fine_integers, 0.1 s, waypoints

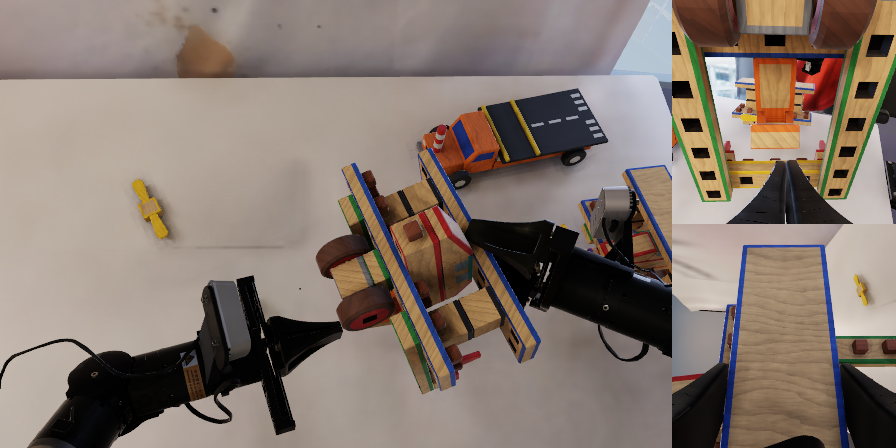R 262 -98 333, 48 87 -15, 4 -20 -98, 63. L 199 54 262, 30 -95 -12, -95 -30 3, 0. Camera 10 47 845, 48 0 -88, -1 -100 0
26228,-9764,33332,-17175,3234,-4669,6316,19852,5437,26204,15439,-10985,13399,0

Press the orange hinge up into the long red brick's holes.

26165,-9726,33348,-17176,3287,-4691,2337,21339,3924,30204,15778,-10971,13480,0
